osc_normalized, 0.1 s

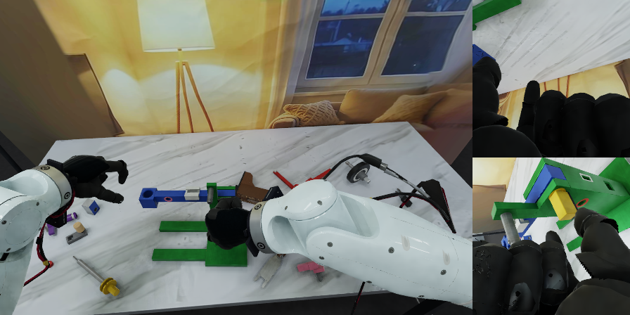R 379 10 235, 51 -2 -86, -6 -100 -1, 27, tips 14 -126 203, 26 -148 199, -1 -111 118, 8 -116 107, 22 -114 97. L 457 265 243, 9 -47 -88, 98 18 1, 38, tips -19 131 201, -8 169 194, -10 125 107, -2 127 93, 8 125 80. Camera 77 -4 704, 72 -1 -70, -4 -100 -2

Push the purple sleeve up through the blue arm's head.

[-0.031, 0.026, -0.055, -0.042, 0.002, 0.038, 0.37, 0.000, 0.000, 0.000, 0.000, 0.000, 0.000, 0.000, 0.000, 0.000, 0.000, 0.000, 0.000, 0.000, 0.000, 0.000, 0.025, 0.068, -0.033, 0.065, 0.026, 0.043, 0.20, 0.000, 0.000, 0.000, 0.000, 0.000, 0.000, 0.000, 0.000, 0.000, 0.000, 0.000, 0.000, 0.000, 0.000, 0.000]
